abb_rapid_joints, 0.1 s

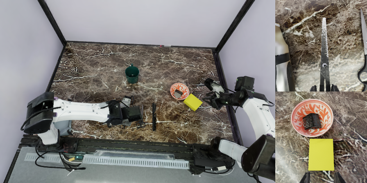R joints -11 67 44 -46 -34 -56, 260 -367 134, 42 48 -77, 73 -68 -2, 32. L joints -75 106 72 -48 -21 -61, 152 65 70, 37 -4 -93, -20 -98 -3, 19. Camera -121 -11 866, 48 1 -88, 5 -100 1
T_ROB_R: MoveAbsJ [-11.0,67.2,44.2,-46.4,-34.5,-55.7], vmax, fine, tool0;
T_ROB_R: g_MoveTo 31.7;
T_ROB_L: MoveAbsJ [-74.8,105.6,72.0,-48.0,-20.9,-61.4], vmax, fine, tool0;
T_ROB_L: g_MoveTo 18.7;

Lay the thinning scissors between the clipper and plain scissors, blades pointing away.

T_ROB_R: g_MoveTo 31.6;
T_ROB_L: MoveAbsJ [-77.1,113.7,69.5,-40.8,-29.8,-77.8], vmax, fine, tool0;
T_ROB_L: g_MoveTo 0.0;
